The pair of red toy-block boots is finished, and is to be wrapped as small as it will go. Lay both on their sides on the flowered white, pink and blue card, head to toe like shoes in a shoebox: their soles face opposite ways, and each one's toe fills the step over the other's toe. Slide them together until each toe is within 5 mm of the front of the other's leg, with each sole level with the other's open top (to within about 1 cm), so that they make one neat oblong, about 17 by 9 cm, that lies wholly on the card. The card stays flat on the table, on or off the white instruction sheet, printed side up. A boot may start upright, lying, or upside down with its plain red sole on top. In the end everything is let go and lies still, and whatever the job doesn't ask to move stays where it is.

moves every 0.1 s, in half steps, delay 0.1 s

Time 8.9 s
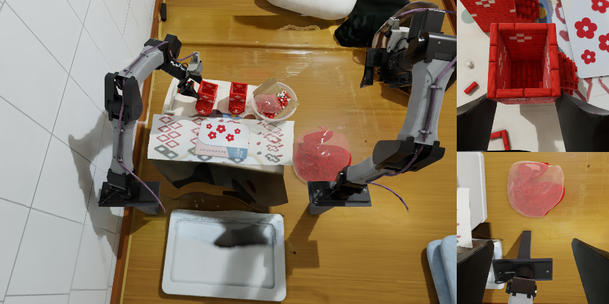C567 R612677382499588547600502498087 L470727412577559476469503405062

L537464468545530521490
L532470461543528522490
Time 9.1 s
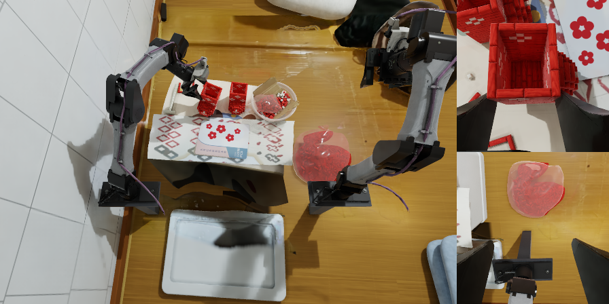C567 R612677382499588547600502498087 L474725409572566477461511409062

L532480459542528524490
L530484461542528526490
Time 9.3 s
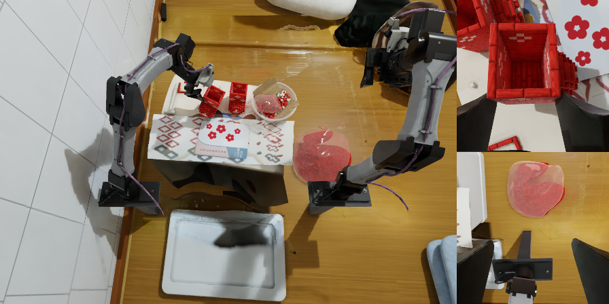C567 R612677382499588547600502498087 L477724405565572478453516413062

L530484461540528526490
L530484463542528526490
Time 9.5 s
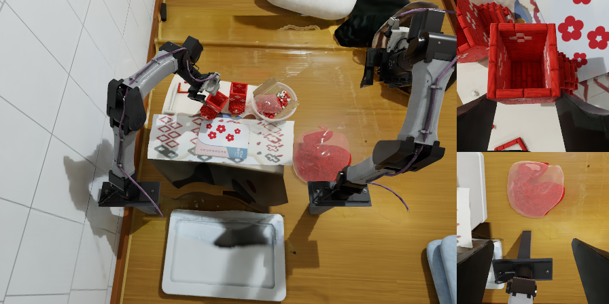C567 R612677382499588547600502498087 L480724400558579479445519419062

L529484465542528524490
L527484464542528524490
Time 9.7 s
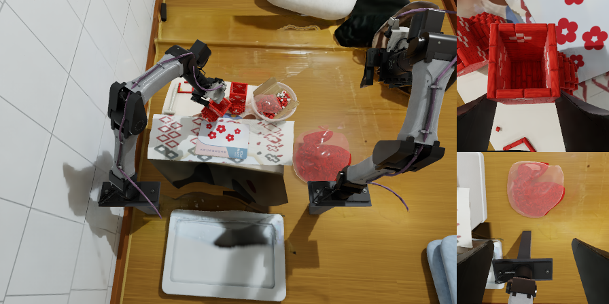C567 R612677382499588547600502498087 L482724397553583481439521423062

L525484464542528524490
L525484464542528526490
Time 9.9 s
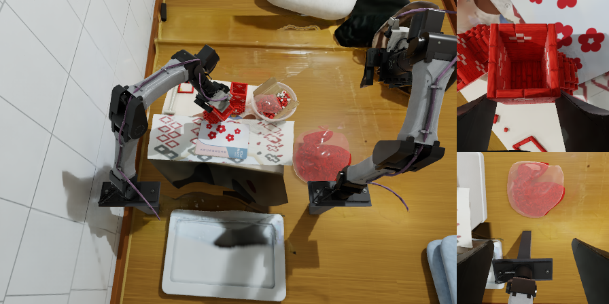C567 R612677382499588547600502498087 L485724392544589485430524432062

L527486464544528527490
L525486466544526527490
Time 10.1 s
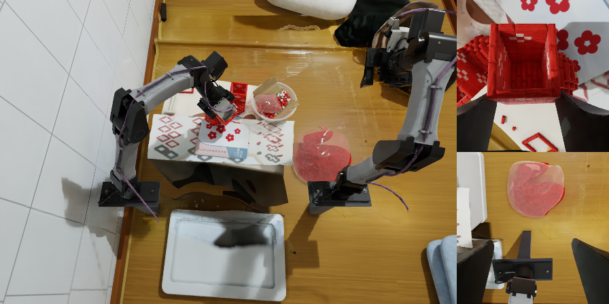C567 R612677382499588547600502498087 L489724387537593490423524441062

L522486468544526527490
L522484470544526525490
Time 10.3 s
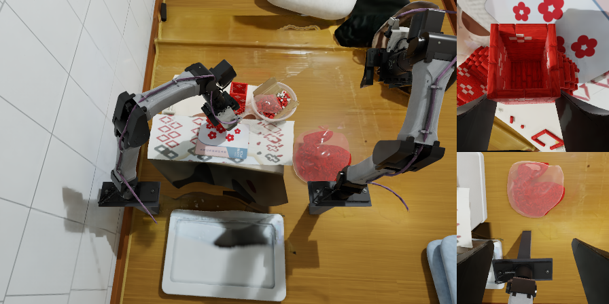C567 R612677382499588547600502498087 L491725383529596495417523449062

L522484472544526525490
L522484470546526525490
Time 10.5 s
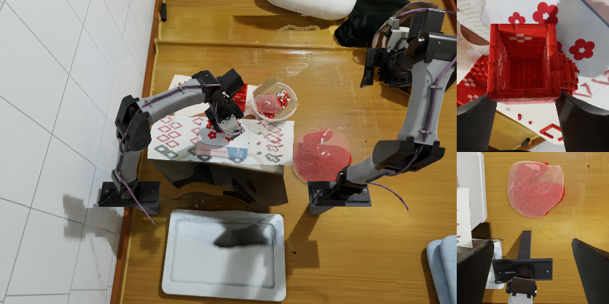C567 R612677382499588547600502498087 L494725378523597501412521458062

L522484472546526525490
L522486472546526525490
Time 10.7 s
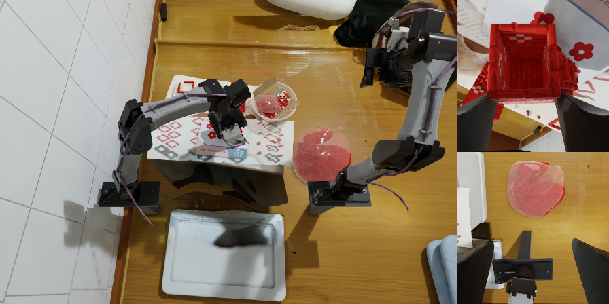C567 R612677382499588547600502498087 L496725374517598509408519467062

L521490474546526527490
L519496473545526529490
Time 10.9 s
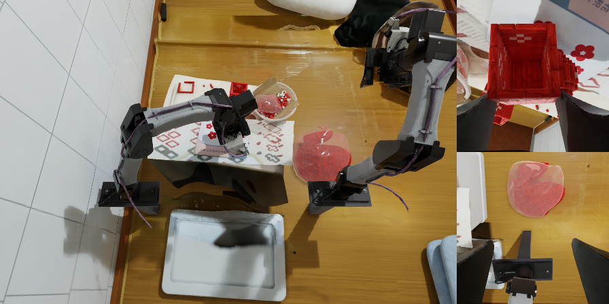C567 R612677382499588547600502498087 L499724370513598517405517476062

L514516482543524529490
L507534493539520528490
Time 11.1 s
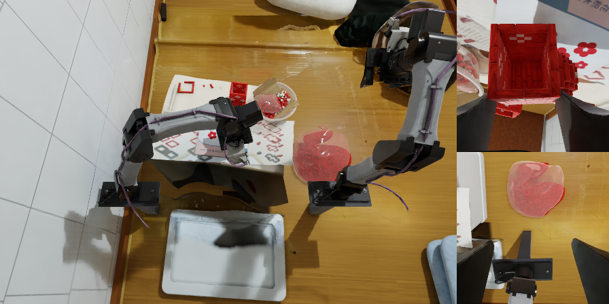C567 R612677382499588547600502498087 L501723366511597523403515482062

L501546504534516527490
L498540512526510523490
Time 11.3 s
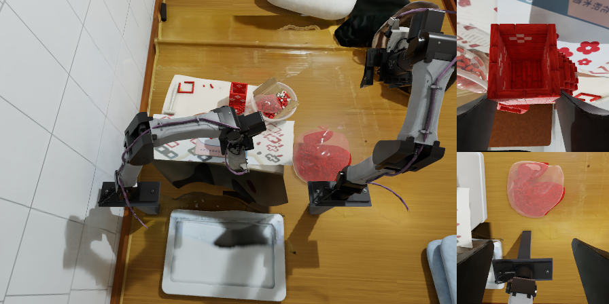C567 R612677382499588547600502498087 L502726364507595531401511489062

L497532514523510519490
L499528514521508516490
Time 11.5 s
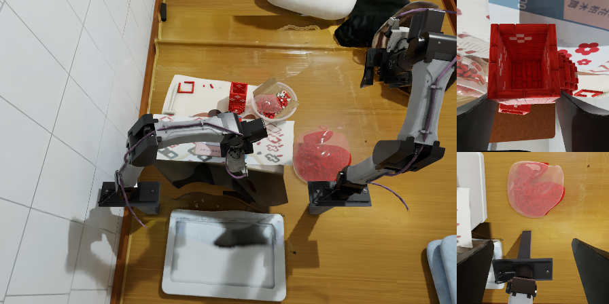C567 R612677382499588547600502498087 L502728364505594533401508491062

L498530510519510516490
L500530510517508516490
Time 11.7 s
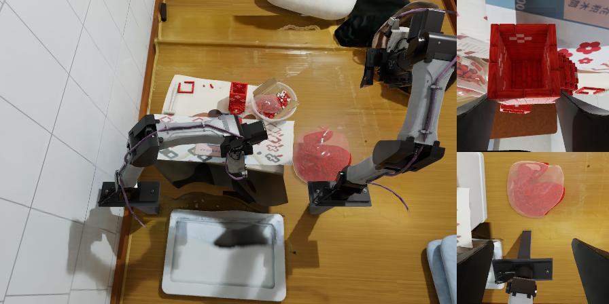C567 R612677382499588547600502498087 L502729364504593536400507493062

L498532510517508516490
L498532510518508514490
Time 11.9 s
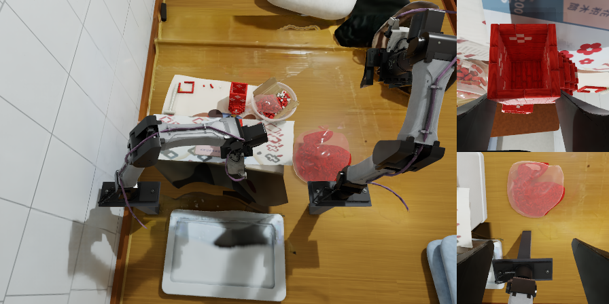C567 R612677382499588547600502498087 L502731364503593537400505494062

L498530508518508514490
L498524508516508513490
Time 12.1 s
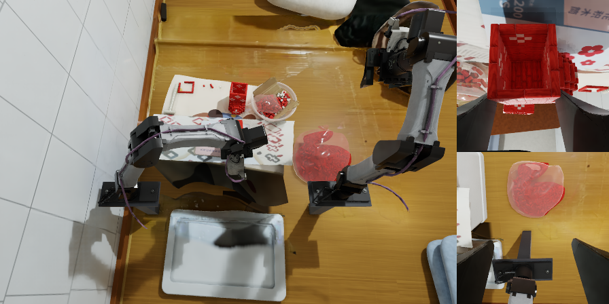C567 R612677382499588547600502498087 L502732364502592539400504496062

L498516510512506512490
L498514512512504510490
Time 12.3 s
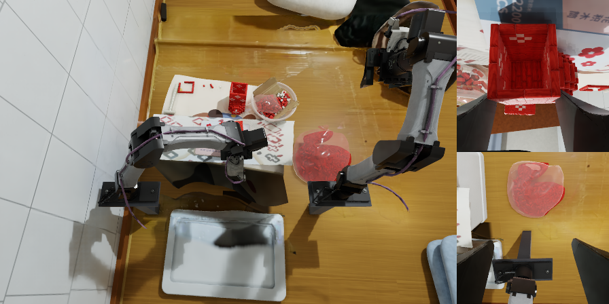C567 R612677382499588547600502498087 L502733364502591540400503497062

L498512512510504510490
L498512512510504510490
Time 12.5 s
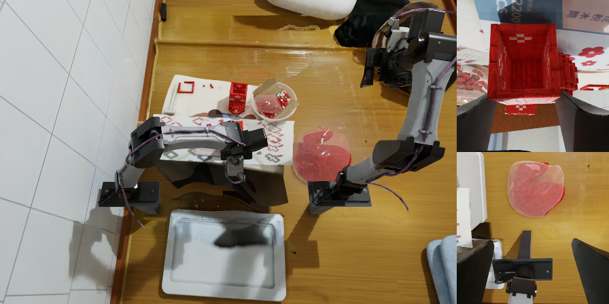C567 R612677382499588547600502498087 L502733364502591541400503497062

L498514510510502510490
L498512508509502508490
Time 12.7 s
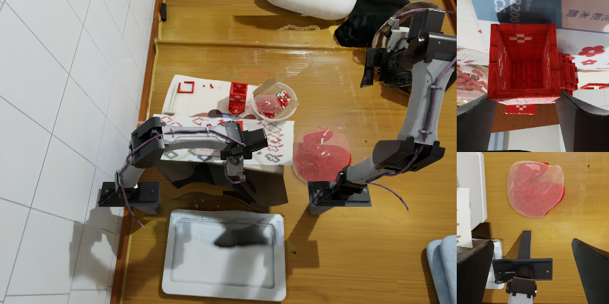C567 R612677382499588547600502498087 L502734364501591542400502498062

L501504506506502503490
L501500504
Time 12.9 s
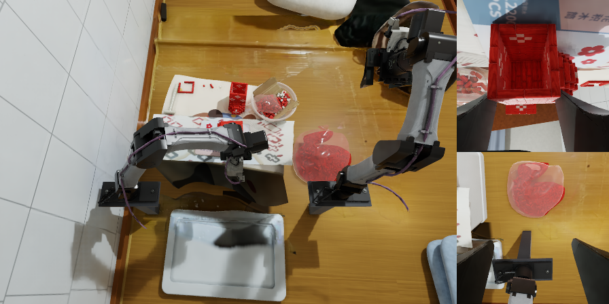C567 R612677382499588547600502498087 L502735365499590544400499499062

hold
hold
